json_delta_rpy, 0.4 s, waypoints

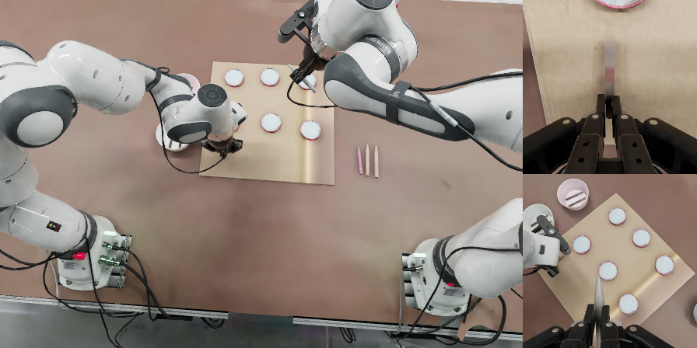R 389 -68 381, 17 23 -96, 78 -62 -1, 9. L 301 147 33, -4 0 -100, 1 -100 0, 7. Camera -150 0 1206, 31 2 -95, 7 -100 1

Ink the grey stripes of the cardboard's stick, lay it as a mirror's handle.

{"right": {"position": {"x": 0.2, "y": 0.1, "z": -0.1}, "rotation": {"roll": 0.0, "pitch": -0.1, "yaw": 0.1}, "grip": 0.00}, "left": {"position": {"x": 16.4, "y": -5.0, "z": -9.0}, "rotation": {"roll": -0.3, "pitch": -1.9, "yaw": 0.5}, "grip": 0.00}}
